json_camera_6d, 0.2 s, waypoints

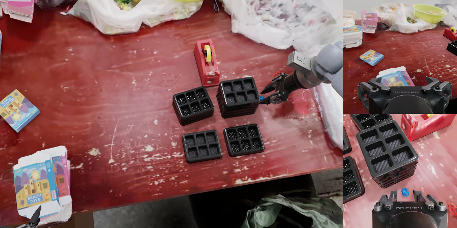R 301 -55 1155, -44 28 85, 27 -87 42, 37. L -357 209 814, 9 -51 85, 99 11 -4, 102. Camera 1030, 0 -43 -90
{"right": {"position": [0.301, -0.055, 1.155], "rotation": [-0.857, -0.414, -0.307, 0.267, -0.866, 0.423], "gripper": 0.037}, "left": {"position": [-0.357, 0.209, 0.814], "rotation": [0.068, -0.853, -0.517, 0.993, 0.106, -0.044], "gripper": 0.102}}

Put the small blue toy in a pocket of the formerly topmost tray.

{"right": {"position": [0.301, -0.053, 1.155], "rotation": [-0.860, -0.412, -0.302, 0.268, -0.867, 0.420], "gripper": 0.003}, "left": {"position": [-0.357, 0.209, 0.814], "rotation": [0.068, -0.853, -0.517, 0.993, 0.106, -0.044], "gripper": 0.102}}
